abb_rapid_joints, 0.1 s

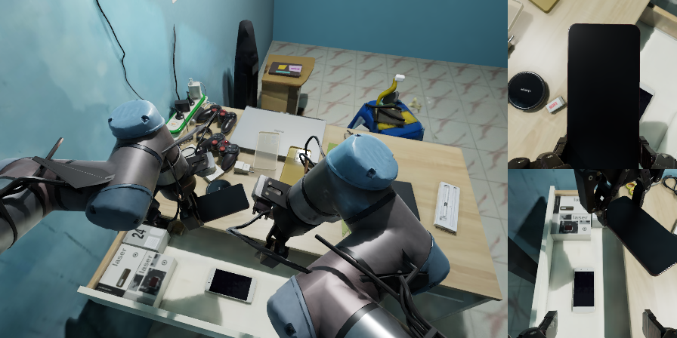R joints -42 -90 -114 -47 105 142, 403 42 221, 1 39 -92, 100 -2 0, 88. L joints -79 -84 -121 -63 82 -109, 448 223 173, 7 -13 -99, -86 -51 0, 74. Camera 151 7 762, 61 15 -78, 24 -97 1
T_ROB_R: MoveAbsJ [-41.8,-90.0,-114.3,-47.4,104.8,142.3], vmax, fine, tool0;
T_ROB_R: g_MoveTo 87.6;
T_ROB_L: MoveAbsJ [-78.9,-84.1,-120.7,-62.8,81.6,-109.1], vmax, fine, tool0;
T_ROB_L: g_MoveTo 74.2;

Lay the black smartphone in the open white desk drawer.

T_ROB_R: MoveAbsJ [-41.4,-89.8,-110.8,-51.0,104.7,142.7], vmax, fine, tool0;
T_ROB_L: MoveAbsJ [-80.3,-81.4,-119.3,-68.7,79.5,-93.9], vmax, fine, tool0;
T_ROB_L: g_MoveTo 58.3;
